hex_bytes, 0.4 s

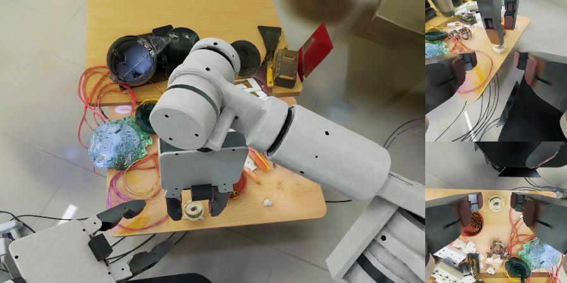R 48 736 166, 2 98 -20, -99 0 -10, 79. L -52 734 125, 63 62 47, 60 0 -80, 102. Base. Camera 813, 11 90 43, 99 -12 0

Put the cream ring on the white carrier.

70D72670E8255CE6DB0088008008008008008000168008007FD
